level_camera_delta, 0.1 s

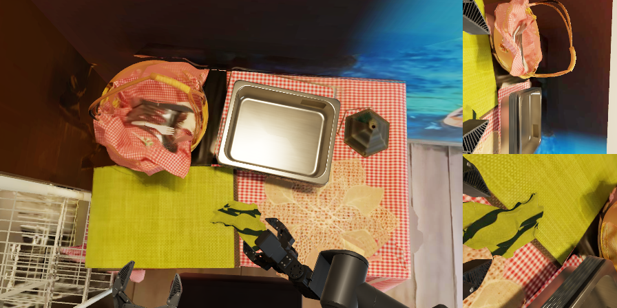R 69 1061 -25, -41 81 42, 71 -1 71, 84. L -184 909 -92, 25 24 94, 97 -1 -26, 108. Camera 1131, -1 98 18, 100 1 0

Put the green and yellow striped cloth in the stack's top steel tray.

R483517516499500500478
